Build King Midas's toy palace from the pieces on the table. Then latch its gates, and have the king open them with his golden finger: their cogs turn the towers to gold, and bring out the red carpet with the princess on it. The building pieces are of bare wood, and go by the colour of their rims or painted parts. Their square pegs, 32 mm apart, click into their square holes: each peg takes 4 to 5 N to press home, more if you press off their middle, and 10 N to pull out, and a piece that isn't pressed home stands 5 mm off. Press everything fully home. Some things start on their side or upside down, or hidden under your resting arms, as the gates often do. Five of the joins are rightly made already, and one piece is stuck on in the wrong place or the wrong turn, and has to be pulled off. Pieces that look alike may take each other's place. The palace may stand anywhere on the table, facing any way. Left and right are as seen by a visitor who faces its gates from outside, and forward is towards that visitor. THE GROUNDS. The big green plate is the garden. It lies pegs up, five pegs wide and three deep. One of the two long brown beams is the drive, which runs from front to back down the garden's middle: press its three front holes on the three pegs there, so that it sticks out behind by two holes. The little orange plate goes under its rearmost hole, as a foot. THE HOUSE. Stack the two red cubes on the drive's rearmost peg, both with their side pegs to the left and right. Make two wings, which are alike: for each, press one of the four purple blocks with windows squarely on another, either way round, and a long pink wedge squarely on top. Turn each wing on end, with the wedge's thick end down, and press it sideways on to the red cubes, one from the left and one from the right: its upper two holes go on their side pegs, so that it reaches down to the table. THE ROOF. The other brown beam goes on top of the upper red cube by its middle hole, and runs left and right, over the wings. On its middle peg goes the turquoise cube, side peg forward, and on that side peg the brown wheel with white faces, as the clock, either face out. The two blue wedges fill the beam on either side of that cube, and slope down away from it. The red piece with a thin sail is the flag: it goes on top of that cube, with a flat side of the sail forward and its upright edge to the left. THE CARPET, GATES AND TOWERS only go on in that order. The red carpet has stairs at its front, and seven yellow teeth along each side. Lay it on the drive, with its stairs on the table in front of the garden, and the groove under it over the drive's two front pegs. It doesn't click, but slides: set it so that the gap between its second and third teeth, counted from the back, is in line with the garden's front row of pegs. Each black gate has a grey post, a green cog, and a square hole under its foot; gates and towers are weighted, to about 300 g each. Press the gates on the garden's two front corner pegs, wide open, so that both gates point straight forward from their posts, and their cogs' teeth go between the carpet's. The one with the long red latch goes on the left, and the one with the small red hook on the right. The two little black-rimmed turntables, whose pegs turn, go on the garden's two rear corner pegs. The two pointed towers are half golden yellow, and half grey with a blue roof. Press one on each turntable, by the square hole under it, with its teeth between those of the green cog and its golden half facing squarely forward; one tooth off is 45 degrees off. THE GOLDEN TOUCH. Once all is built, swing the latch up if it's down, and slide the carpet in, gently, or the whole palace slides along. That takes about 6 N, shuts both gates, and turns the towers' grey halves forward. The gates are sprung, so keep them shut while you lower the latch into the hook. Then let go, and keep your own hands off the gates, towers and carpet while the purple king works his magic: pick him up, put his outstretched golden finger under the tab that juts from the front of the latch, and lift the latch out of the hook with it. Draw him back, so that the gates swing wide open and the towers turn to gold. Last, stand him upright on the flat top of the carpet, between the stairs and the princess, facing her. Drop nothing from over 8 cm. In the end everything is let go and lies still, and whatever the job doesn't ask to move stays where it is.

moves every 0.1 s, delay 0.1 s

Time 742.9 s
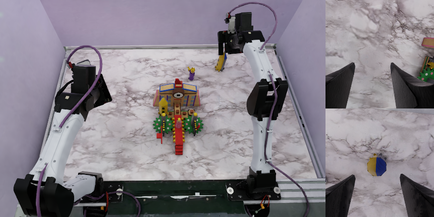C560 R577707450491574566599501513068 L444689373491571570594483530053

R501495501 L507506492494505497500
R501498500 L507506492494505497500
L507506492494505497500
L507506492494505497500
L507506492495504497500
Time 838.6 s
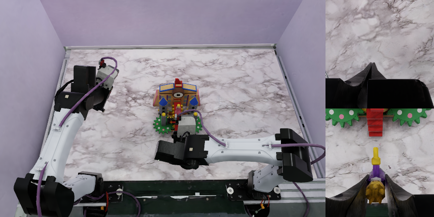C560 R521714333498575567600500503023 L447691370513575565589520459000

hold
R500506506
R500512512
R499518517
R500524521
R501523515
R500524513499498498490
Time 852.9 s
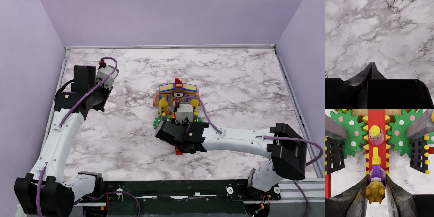C560 R520717348498573569600500503023 L447691370513575565589520459000

R500504500501500500490
R500506500502501500490
R500508500
R499507501
R498505501
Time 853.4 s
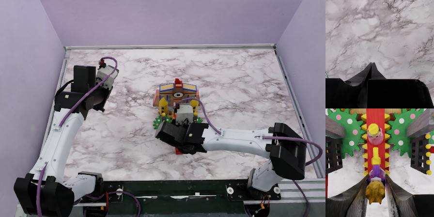C560 R521719348498573568600500503023 L447691370513575565589520459000

R499505501
R498505500
R499505500
R499505500
R499505501
R499505501
R499505501
R499503500
R499502500
R499502500502500500518
R499502501502501500518
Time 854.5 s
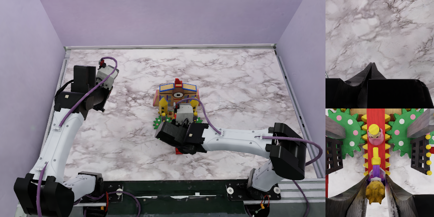C560 R520719348498573569600500503023 L447691370513575565589520459000

R499502501502501500517
hold
hold
hold
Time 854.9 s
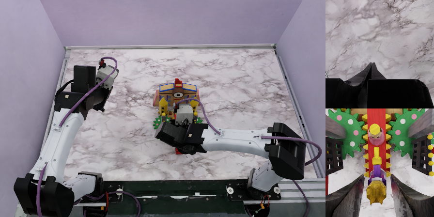C560 R520720349498572569600500503039 L447691370513575565589520459000

hold
R499493500
R497486500
R496479499
R495473499
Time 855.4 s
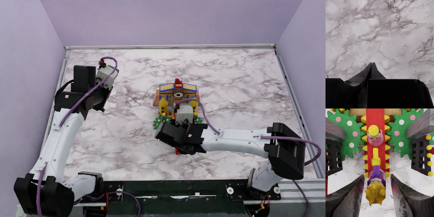C560 R520719349499572570600500502040 L447691370513575565589520459000

R495471498
R498473497
R500474496
R500474496
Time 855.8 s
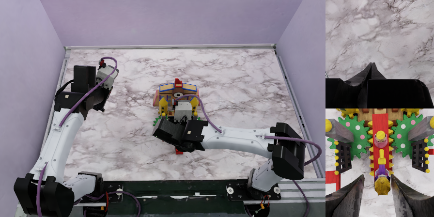C560 R518713349498571570600501502040 L447691370513575565589520459000

R500472496
R501472496
R502469495
R503467495
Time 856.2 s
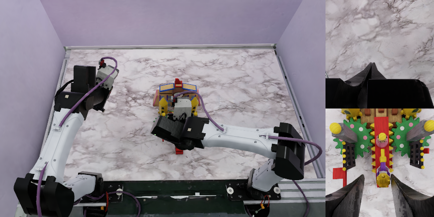C560 R518707349499572570600500502040 L447691370513575565589520459000

R506456494
R510448494
R522452503498503501540
R534460512497506501540
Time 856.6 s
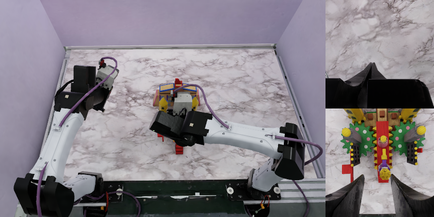C560 R517698348498572570600501502045 L447691370513575565589520459000

R543469518495508502534
R546477522494509503508
R542482520493507505505
R539486518493506506500
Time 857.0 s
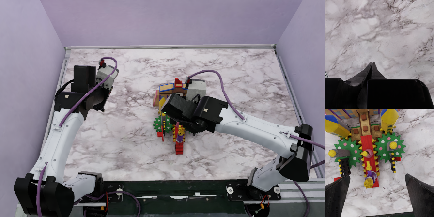C560 R528691356506573569599502490084 L447691370513575565589520459000

R540491517494505507500
R540496516494505507500
R539500515495504508500
R536498515497504509500
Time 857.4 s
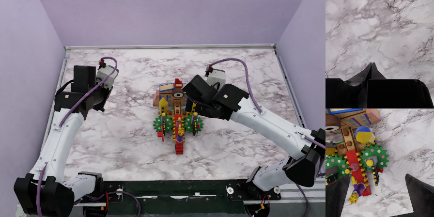C560 R543689364511576564597506477084 L447691370513575565589520459000

R534498514498503510500
R534496513500503510500
R534495512501502510500
R535495511502502510500
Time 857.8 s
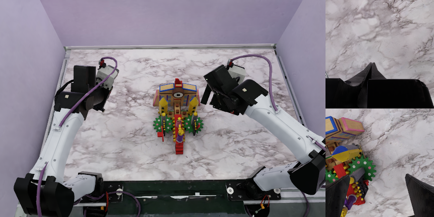C560 R557690369513578561594510467084 L447691370513575565589520459000

R534495511503502510500
R532494509504501510500
R527494507505500509500
R521493506506499508500
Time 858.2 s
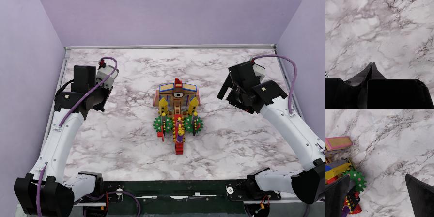C560 R572691372515578561589516458084 L447691370513575565589520459000

R510492504505497506500
R507492504505496506500
R505492504505496505500
R507493503505497505500
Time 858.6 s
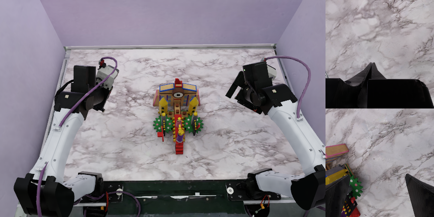C560 R578691373514577562587520455084 L447691370513575565589520459000

R506492502505497504500
R501492502505497504500
R500492502505497504500
R501492502505497504500
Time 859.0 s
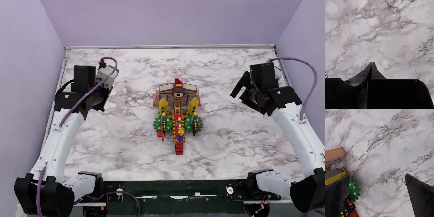C560 R582691373515576563586521454084 L447691370513575565589520459000

R503492502505497504500
R504492502505497504500
R501492502505497504500
R498492502504496503500
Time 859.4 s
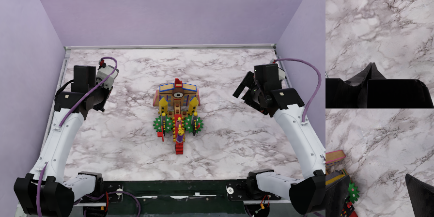C560 R584691373515576563585523453084 L447691370513575565589520459000

R496492502504496503500
R495492503504496503500
R495492503504496503500
R495492502504496503500
R495492502504496503500
R495492502503496503500
R495492502503496503500
R495492502503496503500
R495492502503496503500
R495492502503496503500
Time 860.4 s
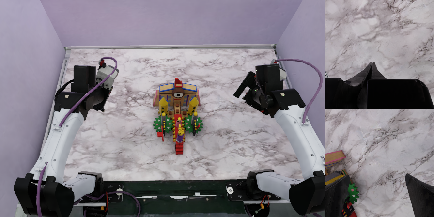C560 R585691373515576564585523453084 L447691370513575565589520459000

R496492502504497503500
R497492502504498502500
R498493502503499501500
R499496502
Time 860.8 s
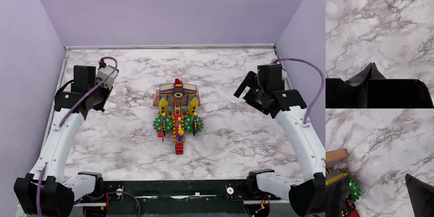C560 R584690373511575565586526455084 L447691370513575565589520459000

R499498502
R499498502
R499498502
R499498502
R499498502
R499498502
R499498502
R499498501
R499498501
hold
L500501500500500500540
L500500500500500500540
L500501500500500500540
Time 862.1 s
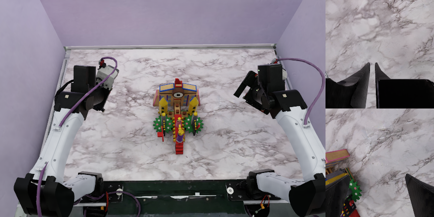C560 R584690374511574566586526456084 L447691370513575565589520459023

L500500500500500500540
L500500500500500500540
L500500500500500500530
L500500500500500500508
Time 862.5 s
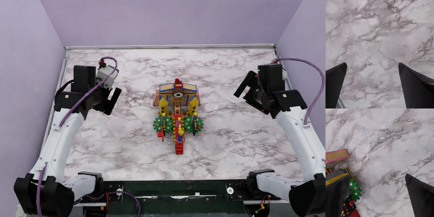C560 R584690374511574566586526456085 L447691370513575565589520459080

hold
hold
hold
hold
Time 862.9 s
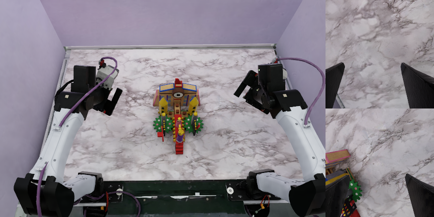C560 R584689374511574566586526456085 L447691370513575565589520459085

hold
hold
hold
hold
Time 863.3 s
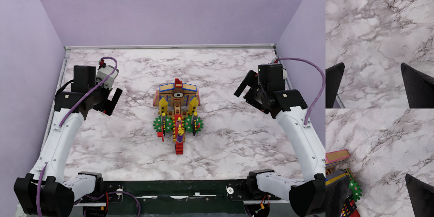C560 R584689374511574566586526456085 L447691370513575565589520459085

hold
hold
hold
hold
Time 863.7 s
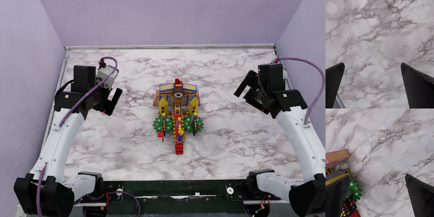C560 R584689374511574566586526456085 L447691370513575565589520459085

hold
hold
hold
hold
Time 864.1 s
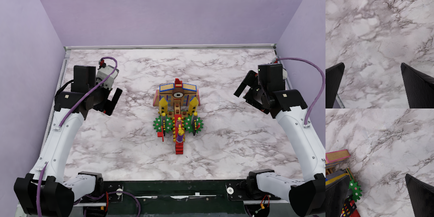C560 R584689374511574566586526456085 L447691370513575565589520459085

done
